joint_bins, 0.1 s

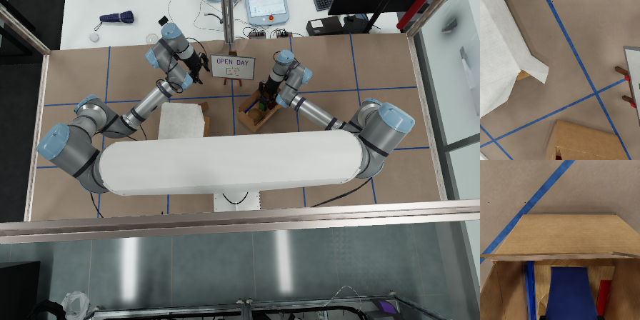R joints 49 -56 82 -80 147 99, 505 -196 128, -32 30 -90, -72 -69 2, 50. L joints -58 -138 -93 -79 -150 -110, 555 127 336, -20 -35 -92, 86 -50 0, 76. Camera -189 -24 1645, 22 0 -98, -6 -100 -1

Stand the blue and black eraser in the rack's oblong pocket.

128 128 128 128 128 128 27 128 128 128 128 128 128 222
